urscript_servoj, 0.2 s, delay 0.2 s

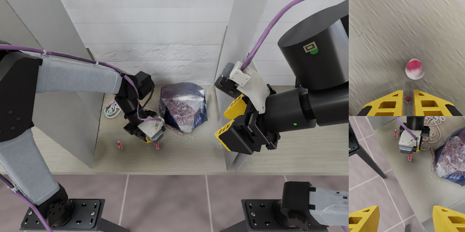R joints 62 53 72 -66 0 0, 110 -105 284, 32 60 -74, 88 -47 0, 48. L joints -33 106 66 -50 25 99, 231 77 33, -23 -36 -91, -76 65 -6, 6. Camera -81 -9 549, 62 1 -78, 0 -100 -1
servoj([1.0805, 0.9164, 1.2496, -1.1570, -0.0015, 0.0000]) # right
rq_move(123) # right
servoj([-0.5719, 1.8548, 1.1600, -0.8765, 0.4397, 1.7194]) # left
rq_move(240) # left

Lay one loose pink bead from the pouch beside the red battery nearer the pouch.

rq_move(120) # right
servoj([-0.5703, 1.9010, 1.1611, -0.8924, 0.4437, 1.7212]) # left
rq_move(251) # left
